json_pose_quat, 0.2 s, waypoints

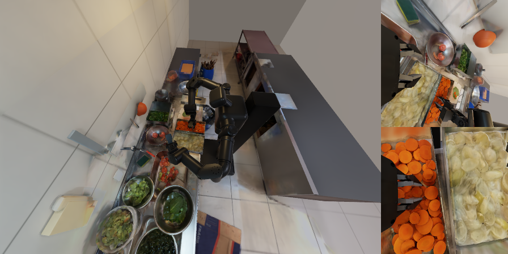R 284 -73 27, 5 16 -99, 98 -17 2, 33. L 448 240 231, 30 -64 -71, -91 -43 0, 49. Camera 239 648 1185, 4 -53 -85, -99 -10 1
{"right": {"position": [0.284, -0.073, 0.027], "rotation": [0.045, -0.763, -0.642, -0.071], "gripper": 0.033}, "left": {"position": [0.448, 0.240, 0.231], "rotation": [0.205, 0.780, -0.495, 0.323], "gripper": 0.049}}

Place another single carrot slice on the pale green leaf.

{"right": {"rotation": [0.043, -0.762, -0.642, -0.071], "gripper": 0.024}, "left": {"position": [0.449, 0.240, 0.231], "gripper": 0.050}}
